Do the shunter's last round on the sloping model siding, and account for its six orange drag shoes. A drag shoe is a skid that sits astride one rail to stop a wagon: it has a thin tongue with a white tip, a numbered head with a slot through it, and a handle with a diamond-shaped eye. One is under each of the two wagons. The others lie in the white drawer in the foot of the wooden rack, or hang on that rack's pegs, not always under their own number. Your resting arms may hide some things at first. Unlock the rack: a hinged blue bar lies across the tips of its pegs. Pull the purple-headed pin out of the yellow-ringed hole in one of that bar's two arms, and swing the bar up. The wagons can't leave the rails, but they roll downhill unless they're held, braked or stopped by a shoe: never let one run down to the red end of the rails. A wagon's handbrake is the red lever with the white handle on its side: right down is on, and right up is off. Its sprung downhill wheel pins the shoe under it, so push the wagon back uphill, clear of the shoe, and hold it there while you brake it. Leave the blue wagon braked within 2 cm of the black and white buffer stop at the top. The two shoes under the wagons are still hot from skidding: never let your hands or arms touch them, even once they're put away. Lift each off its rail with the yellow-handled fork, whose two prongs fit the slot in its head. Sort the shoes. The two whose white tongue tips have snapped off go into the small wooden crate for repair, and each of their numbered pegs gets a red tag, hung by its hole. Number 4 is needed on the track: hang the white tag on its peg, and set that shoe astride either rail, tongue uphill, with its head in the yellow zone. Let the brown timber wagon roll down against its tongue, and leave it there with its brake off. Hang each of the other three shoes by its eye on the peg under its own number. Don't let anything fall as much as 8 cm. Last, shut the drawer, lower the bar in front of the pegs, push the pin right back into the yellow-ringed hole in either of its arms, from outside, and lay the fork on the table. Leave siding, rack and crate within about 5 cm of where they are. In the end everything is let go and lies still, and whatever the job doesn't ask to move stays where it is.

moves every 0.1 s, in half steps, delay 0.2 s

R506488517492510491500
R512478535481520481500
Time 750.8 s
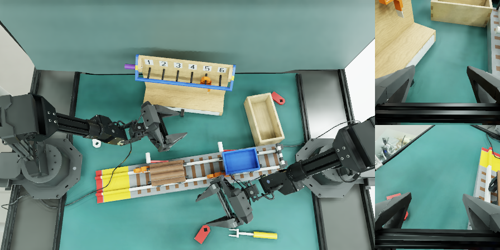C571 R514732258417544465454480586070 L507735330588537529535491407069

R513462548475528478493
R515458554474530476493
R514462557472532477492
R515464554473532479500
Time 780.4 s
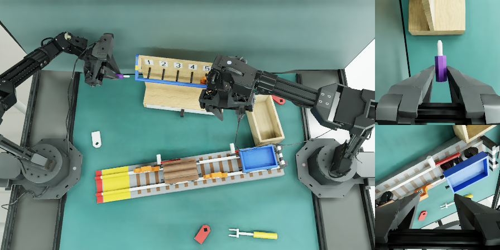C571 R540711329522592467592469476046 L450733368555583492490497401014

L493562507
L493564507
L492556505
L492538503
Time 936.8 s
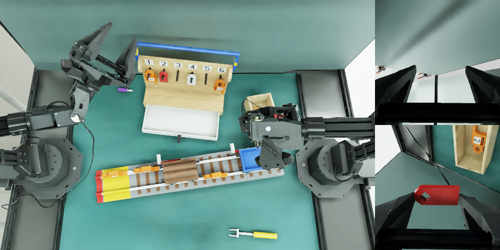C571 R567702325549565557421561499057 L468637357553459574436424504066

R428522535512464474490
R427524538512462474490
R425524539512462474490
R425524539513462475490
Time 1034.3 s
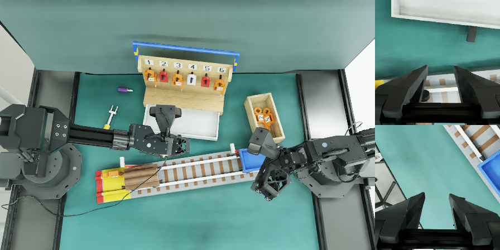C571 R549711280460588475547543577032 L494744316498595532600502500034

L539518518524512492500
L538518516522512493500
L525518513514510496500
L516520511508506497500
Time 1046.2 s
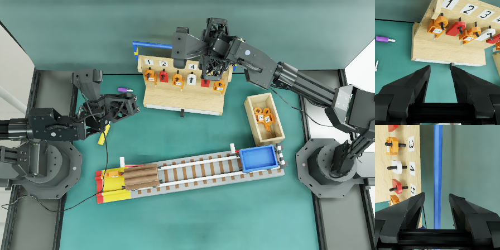C571 R512679367481584551509449586032 L468697342540564565589455490026

R491540527
R490536518
R492532510
R495526503498500497483
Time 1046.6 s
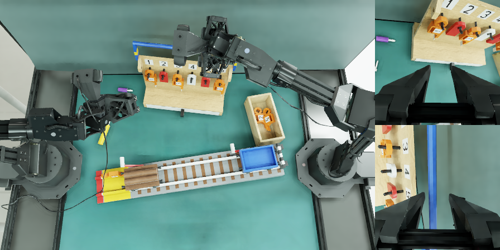C571 R512681371480583552511449585032 L468697342540564565589455490026

R495522503498500497483
R495522503498500497490
R494518501
R496514500
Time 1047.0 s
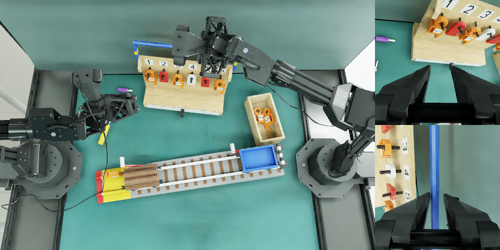C571 R511683371480583552510449585016 L468697342540564565589455490026

R498510501
R498506501
R498504485508500497500
R495502470518500498500
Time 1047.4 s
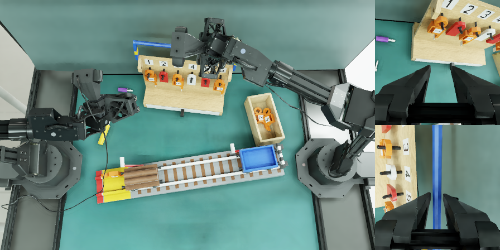C571 R511684371481584552510449586016 L468697342540564565589455490026

R492500453524498497500
R489492441526496500500
R490498438525496499500
R489502441526496500500
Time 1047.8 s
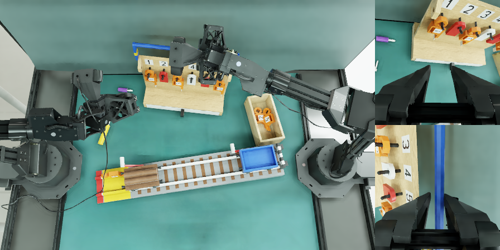C571 R511687366485576563509437577016 L468697342540564565589455490026

R492508449526496500500
R493510455526496500500
R496514460526498500500
R497516464528498499500
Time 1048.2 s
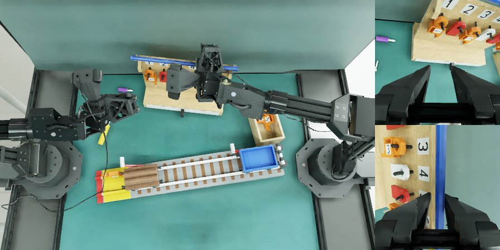C571 R509690360485567573507427568016 L468697342540564565589455490026

R496520467528498499500
R496526472527498498500
R495534477527498498500
R495542480527498495500
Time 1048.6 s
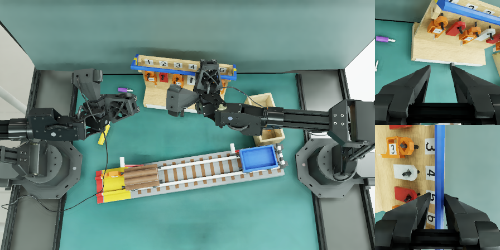C571 R509694356485555582507418556016 L468697342540564565589455490026

R496544486527498495500
R497542492527498495500
R499540498527500495500
R499540503528500496500
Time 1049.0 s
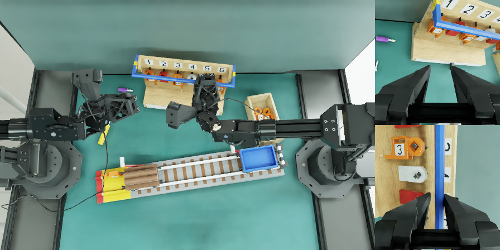C571 R509703354486540590504409541016 L468697342540564565589455490026

R500536507526500496500
R501528509522498498500
R500520507520498497500
R502512503513500499500
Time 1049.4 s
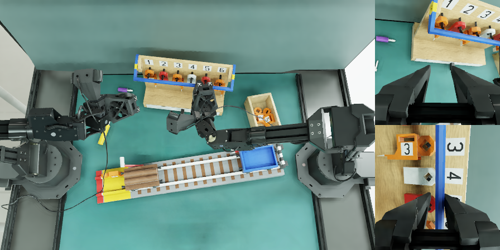C571 R509708356486529595503405530016 L468697342540564565589455490026

R503510505512500500500
R503508508512500500500
R504512510512502500500
R505510511512502500500
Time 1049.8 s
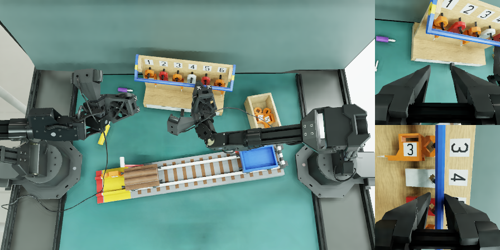C571 R509711357486522597502403522016 L468697342540564565589455490026

R504510510512502500500
R505506508509502499500
R505502504507500500500
R504500502
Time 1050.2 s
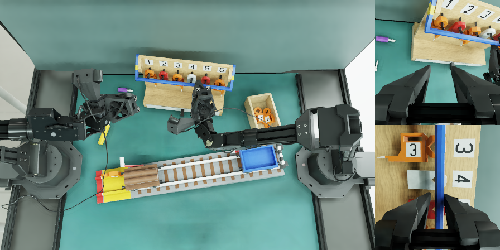C571 R509712359486517598501402518016 L468697342540564565589455490026

R506502501
R506500501
R504502500
R506502501
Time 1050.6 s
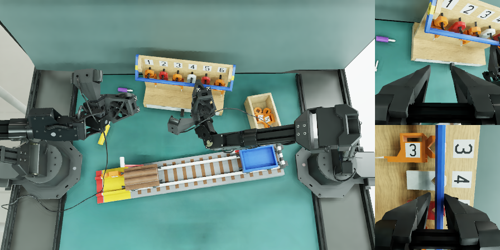C571 R509712359485516598501401516016 L468697342540564565589455490026

R503502501
hold
hold
hold
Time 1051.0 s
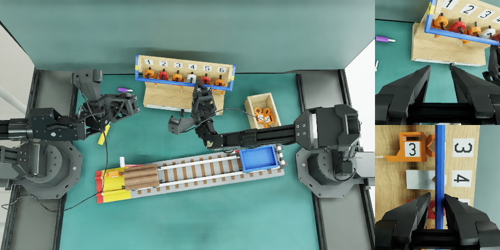C571 R509712359486515598501401516016 L468697342540564565589455490026

R503500501498502501519 L494512509509512504500
R500502500498502501519 L486526518519522507500
R501496483500500500511 L478536525525530510500
R503490467 L474538530527530514500
